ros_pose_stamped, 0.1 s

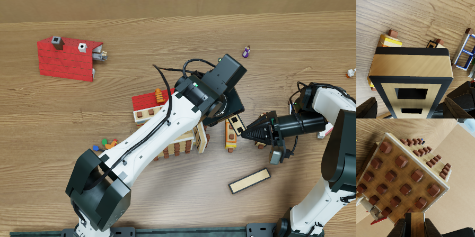R 266 -155 130, -5 94 -33, -63 23 74, 15. L 316 -105 174, 18 -44 -88, 27 -84 47, 49. Camera 34 36 906, 34 -1 -94, -3 -100 0
right_pose: {position: {x: 0.2656, y: -0.1551, z: 0.1297}, orientation: {x: -0.289, y: 0.763, z: 0.551, w: 0.174}}
right_gripper: {position: 0.0153}
left_pose: {position: {x: 0.3161, y: -0.1054, z: 0.1740}, orientation: {x: 0.958, y: 0.153, z: 0.059, w: 0.237}}
left_gripper: {position: 0.0494}

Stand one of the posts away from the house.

right_pose: {position: {x: 0.2656, y: -0.1551, z: 0.1296}, orientation: {x: -0.290, y: 0.763, z: 0.551, w: 0.173}}
right_gripper: {position: 0.0000}
left_pose: {position: {x: 0.3151, y: -0.1061, z: 0.1744}, orientation: {x: 0.958, y: 0.153, z: 0.059, w: 0.237}}
left_gripper: {position: 0.0075}
